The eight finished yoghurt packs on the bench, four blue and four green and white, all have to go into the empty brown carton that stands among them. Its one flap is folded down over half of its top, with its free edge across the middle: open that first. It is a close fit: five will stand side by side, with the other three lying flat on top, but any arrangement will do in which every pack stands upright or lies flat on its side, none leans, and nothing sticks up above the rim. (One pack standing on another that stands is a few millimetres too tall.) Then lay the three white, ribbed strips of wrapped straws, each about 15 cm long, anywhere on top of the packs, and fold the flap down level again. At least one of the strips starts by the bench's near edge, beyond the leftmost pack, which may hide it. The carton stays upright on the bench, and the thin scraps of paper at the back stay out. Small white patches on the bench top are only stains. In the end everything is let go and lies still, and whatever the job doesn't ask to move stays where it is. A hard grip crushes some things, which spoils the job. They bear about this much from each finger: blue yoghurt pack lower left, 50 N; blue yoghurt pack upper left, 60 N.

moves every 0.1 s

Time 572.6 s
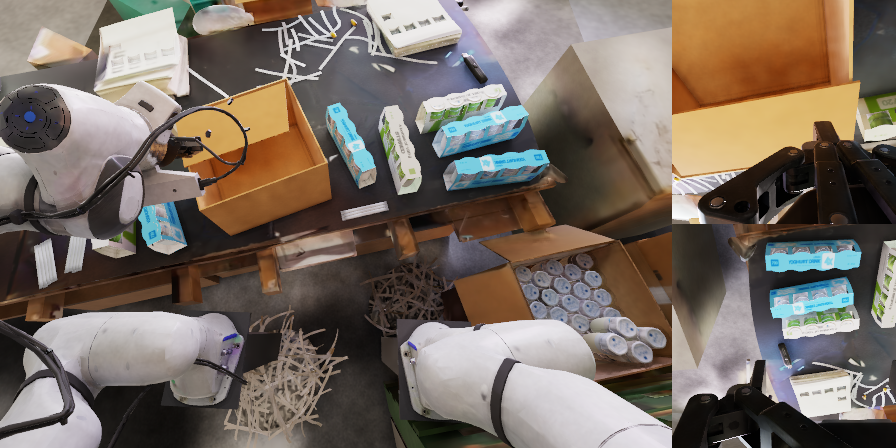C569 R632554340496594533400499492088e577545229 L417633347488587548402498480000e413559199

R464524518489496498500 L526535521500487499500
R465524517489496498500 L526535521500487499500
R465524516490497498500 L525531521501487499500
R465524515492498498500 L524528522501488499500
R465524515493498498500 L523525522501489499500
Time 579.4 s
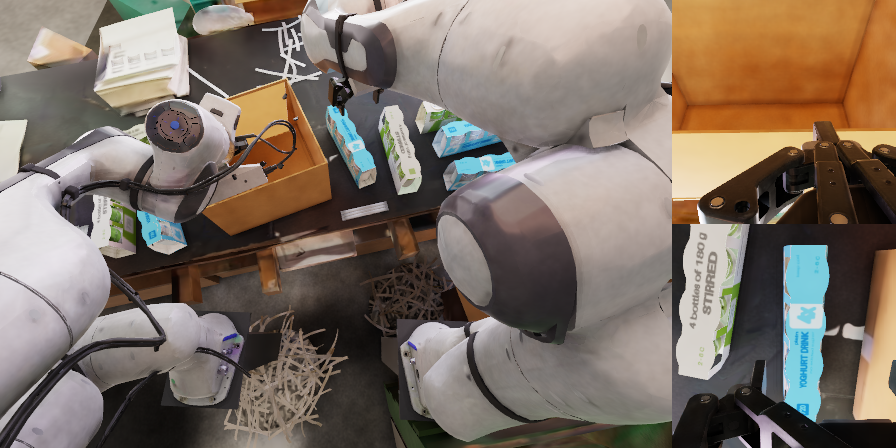C569 R512646386499600500408499461088e547551274 L430650357479587545408498461000e427549221

R494525513 L494524512
R491537520 L490536517
R491536522 L491535514
R491540524 L493534513
R490542525 L494530513
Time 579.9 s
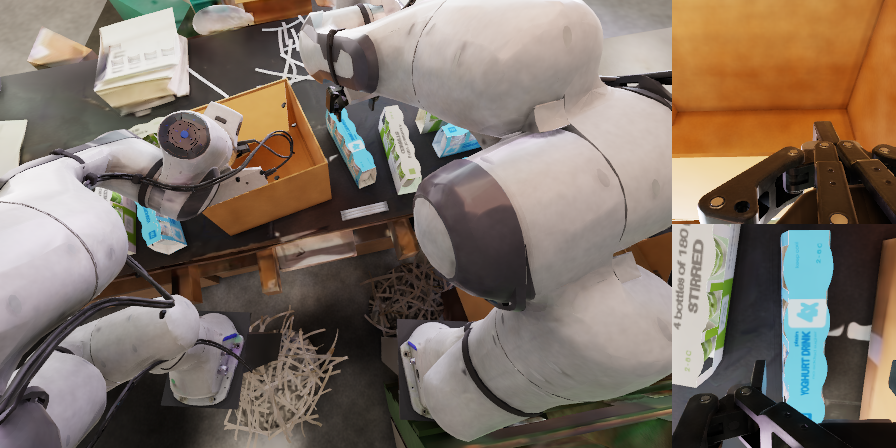C569 R510655389499600498407499462088e544554279 L427659361479586546408498461000e429547232

R490544525 L495528514
R492535521 L496520512
R494537516501497500500 L498503509
R495540513501497500500 L500486506
R496545510502497501500 L501473503
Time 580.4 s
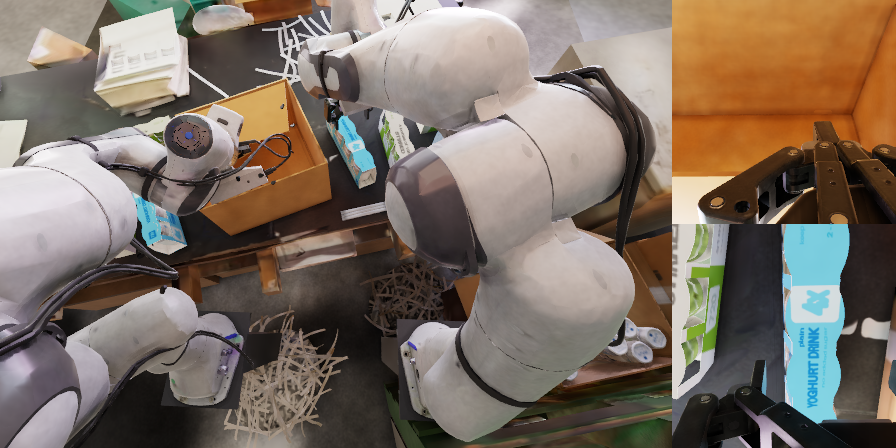C569 R508671394500600498407500463088e539560288 L426664365480587546408499460000e430545241

R496537509502497501500 L500475500
R497540506501496501500 L497466501
R497543503501496502500 L494456504
R497546502501496502500 L492447506
R498543502502497502500 L490442510
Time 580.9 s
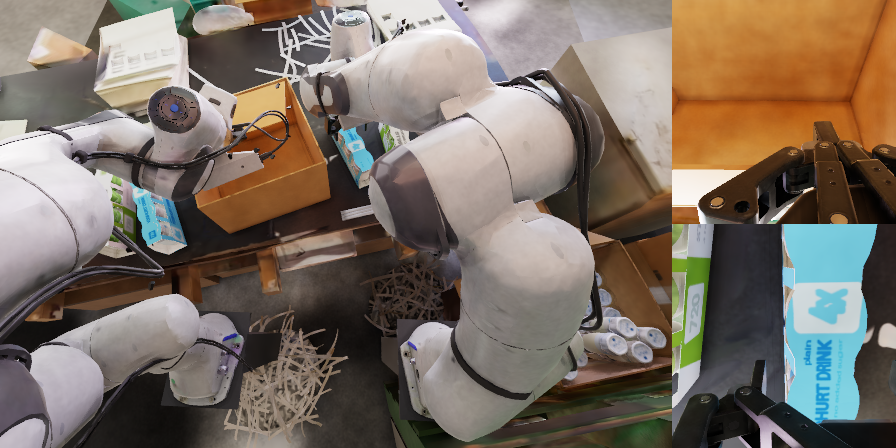C569 R507685396501600498407500463088e535566293 L425654368480587545408500460000e426545237

R500538501501497502500 L489442511
R500527500501497502500 L491452509
R500517499501497502500 L490457512
R499510500501496502500 L489460515
R499506500501496502500 L490464516
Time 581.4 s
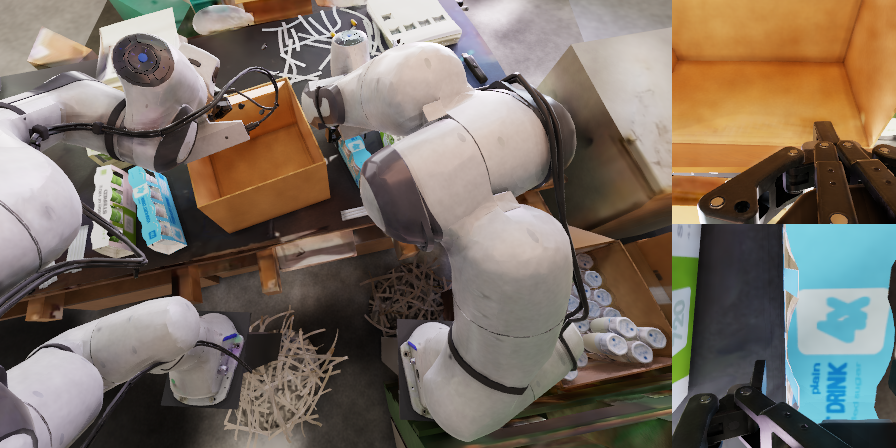C569 R507693396501600498407501463088e534569296 L422639375478586546409499459000e425545234

R499505500502497503460 L488467522
R499505500502497502460 L487471528497502499500
R500505500501497502460 L490481525497502498500
R500505499501497502460 L489485531496502498500
R500506499501497502460 L488487535497502498500
